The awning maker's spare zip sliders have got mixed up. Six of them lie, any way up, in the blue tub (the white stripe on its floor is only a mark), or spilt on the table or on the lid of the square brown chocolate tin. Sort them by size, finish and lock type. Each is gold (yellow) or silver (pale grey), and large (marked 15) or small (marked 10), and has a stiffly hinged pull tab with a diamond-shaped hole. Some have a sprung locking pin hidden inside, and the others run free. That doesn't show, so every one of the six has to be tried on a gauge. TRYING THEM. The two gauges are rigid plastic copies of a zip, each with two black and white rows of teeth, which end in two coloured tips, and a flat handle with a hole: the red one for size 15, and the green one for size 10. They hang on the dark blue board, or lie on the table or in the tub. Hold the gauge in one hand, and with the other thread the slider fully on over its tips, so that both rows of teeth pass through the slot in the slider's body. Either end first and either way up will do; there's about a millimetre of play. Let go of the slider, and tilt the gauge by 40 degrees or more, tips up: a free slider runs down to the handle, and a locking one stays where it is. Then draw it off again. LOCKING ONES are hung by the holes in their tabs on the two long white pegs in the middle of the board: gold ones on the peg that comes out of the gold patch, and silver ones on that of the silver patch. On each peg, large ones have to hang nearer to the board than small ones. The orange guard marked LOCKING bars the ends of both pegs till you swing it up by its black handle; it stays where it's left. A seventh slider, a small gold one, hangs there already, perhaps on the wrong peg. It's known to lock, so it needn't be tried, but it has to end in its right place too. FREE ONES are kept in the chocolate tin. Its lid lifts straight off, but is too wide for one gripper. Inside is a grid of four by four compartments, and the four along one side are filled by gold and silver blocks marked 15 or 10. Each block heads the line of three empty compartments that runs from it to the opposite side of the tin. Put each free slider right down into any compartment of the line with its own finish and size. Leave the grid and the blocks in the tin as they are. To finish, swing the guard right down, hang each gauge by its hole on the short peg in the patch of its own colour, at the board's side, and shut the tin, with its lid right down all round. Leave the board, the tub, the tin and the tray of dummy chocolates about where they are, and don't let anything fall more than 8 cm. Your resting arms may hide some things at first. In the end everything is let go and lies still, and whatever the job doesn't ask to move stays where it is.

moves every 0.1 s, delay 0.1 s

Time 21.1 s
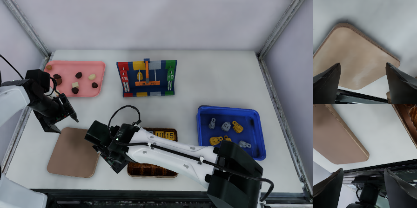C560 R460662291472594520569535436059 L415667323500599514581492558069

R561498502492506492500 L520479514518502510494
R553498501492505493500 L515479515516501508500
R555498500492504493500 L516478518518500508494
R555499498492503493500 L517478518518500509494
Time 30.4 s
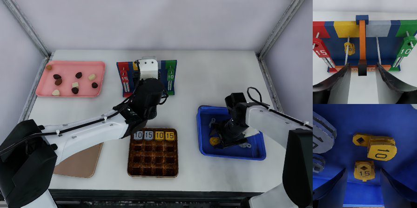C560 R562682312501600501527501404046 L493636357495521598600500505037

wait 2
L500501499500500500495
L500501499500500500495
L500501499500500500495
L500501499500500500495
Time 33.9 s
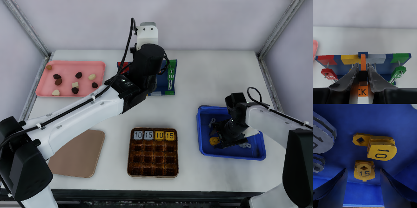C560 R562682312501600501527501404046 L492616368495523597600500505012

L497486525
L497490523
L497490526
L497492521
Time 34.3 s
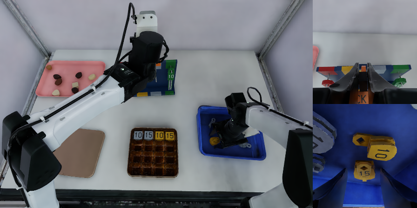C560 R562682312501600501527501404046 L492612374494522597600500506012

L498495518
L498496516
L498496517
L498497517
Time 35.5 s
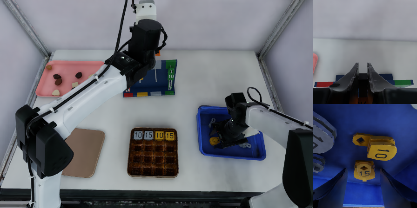C560 R562682312501600501527501404046 L491611383494522597600500506011

L498499507
L499499506
L499499504
L499499502
hold
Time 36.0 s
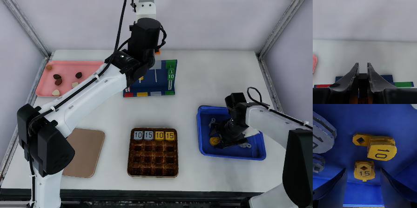C560 R562682312501600501527501404046 L491611384495522597600500505011

hold
hold
L499499501501499500524
L499499501501499500524
L499499501501499500519
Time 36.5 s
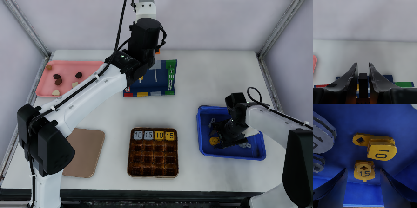C560 R562682312501600501527501404046 L491611384495522597600500505025

L500496499
L500494499
L500494499
L500495499
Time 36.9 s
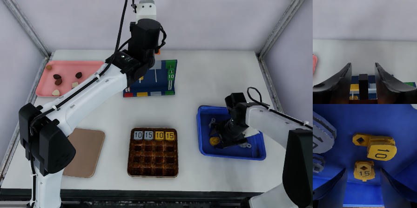C560 R562682312501600501527501404046 L491612385495522597600501505034

L500491495
L500488491
L501485485
L501480479
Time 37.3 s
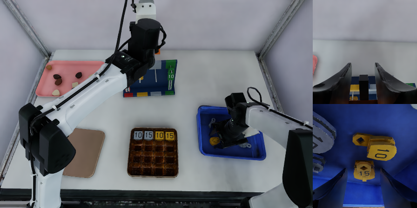C560 R562682312501600501527501404046 L491612385494522597600501506034

L500473468
L500467456
L500473460
L495484456497501500500
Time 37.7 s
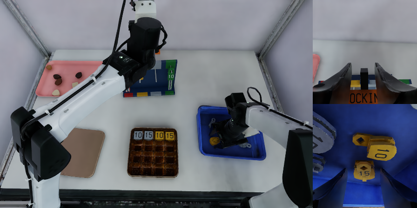C560 R562682312501600501527501404046 L491605379494520598600500506034

L489501455494500500500
L489514458492500501500
L485523464492499501500
L483529470492499499500
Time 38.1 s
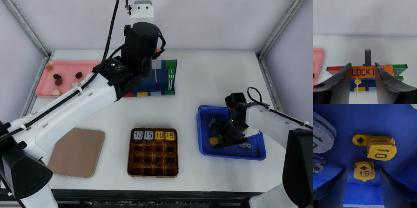C560 R562682312501600501527501404046 L490603369495522597600501505034

L482538471492499500500
L482540476493500498505
L483538480495500497505
L484535483496500495500
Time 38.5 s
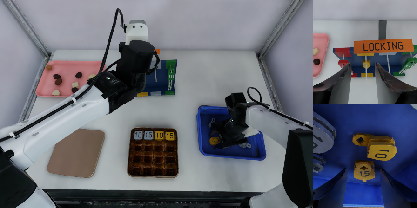C560 R562682312501600501527501404046 L484616361493530595600505506037

R500500500500500501460 L484534486497501495500
R500500501500500501460 L482534490497500494500
R500500501500500500466 L481535492497500494500
R500496501500500500471 L482535495497500494500
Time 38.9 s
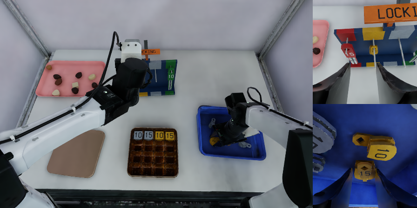C560 R562682312501600501527501404030 L479629357493535593600506506039

R500493501500500500471 L483535496497501495500
R500490501500500501471 L485532497497501495500
R500489503 L489523497498501495500
R500486504 L493518502498501495500
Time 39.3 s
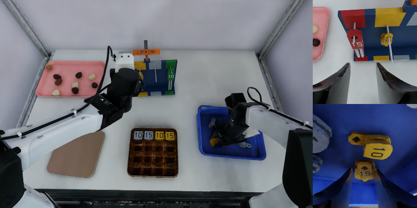C560 R562682311501600499527499404031 L473640357492540591600505506039

R500484505 L495516505498501495500
R500484505 L495518506497501496500
R500484505 L494522505496501497500
R500486505 L496526503495501498500
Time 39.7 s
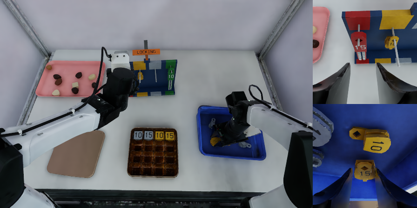C560 R562680311501600499527499404031 L470642359493539592600502506039

R500488504 L497525501495501499500
R500488504 L497524500495501499500
R500488505 L497523500496501499500
R500488505 L496522500496501499500
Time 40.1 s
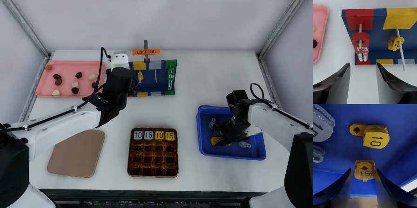C560 R562678311501600498527498404031 L470645361494541591600501506039

R500489506 L496522499496501499500
R500490505 L497520498496501500500
R500492505 L498518496496501500500
R500492505 L499516495496501500500
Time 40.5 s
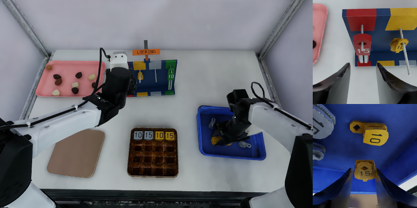C560 R562677310501600498527498404031 L469646362494541591600500506039

R500492506503500500490 L499515495496501500500
R500492506503500500490 L498515495496501500500
R500493506 L498515495496501500500
R500496504 L498514495496500500500
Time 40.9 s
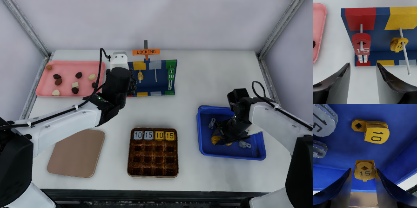C560 R562676311501600500527499404031 L469647362495541591600500505039

L499511496497500500500
L500506498
L499503498
hold
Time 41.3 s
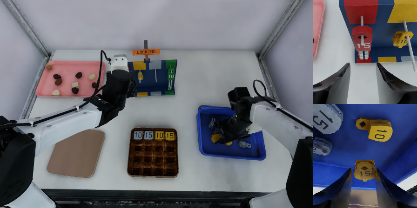C560 R562675312500600501527501404031 L469650361495544590600500505039

hold
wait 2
L500501507500499500500
L500502513
L500502514500498500500
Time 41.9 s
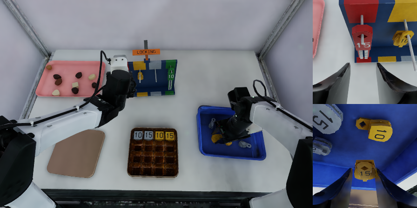C560 R562675312500600501527501404031 L468651361495544589600500505039

L502496518
L504488519503499498500
L505484520503500498500
L504486516503500498500
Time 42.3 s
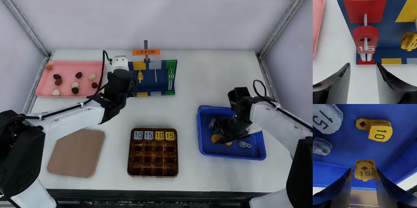C560 R562675312500600501527501404031 L467655364493546588600501507039

L504489514
L504490513
L505490515
L504489516
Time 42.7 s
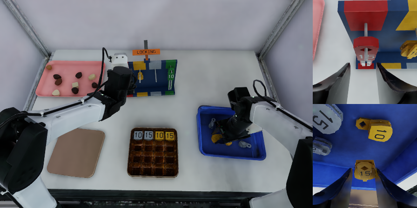C560 R562675312500600501527501404031 L467655367493546588600501507039

L504488514
L504488510
L504487508
L504487507
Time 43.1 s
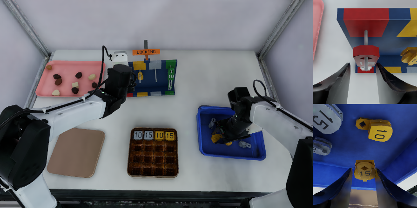C560 R562675312500600501527501404031 L467655369493546588600500508039

L504487507
L504487507
L504488507
L502494504
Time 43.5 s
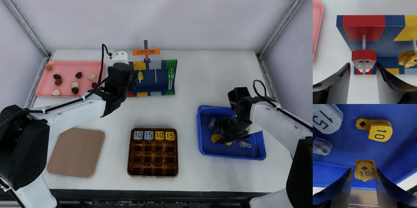C560 R562675312500600501527501404031 L468653370494545589600499508039

hold
L500502499
L500502499
hold
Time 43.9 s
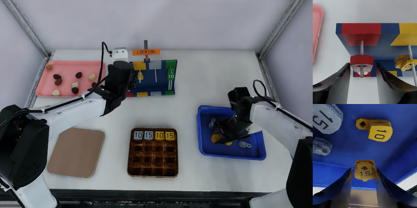C560 R562675312500600501527501404031 L468651371494544590600499507039

hold
hold
L500501500500500500461
L500501500500500500461
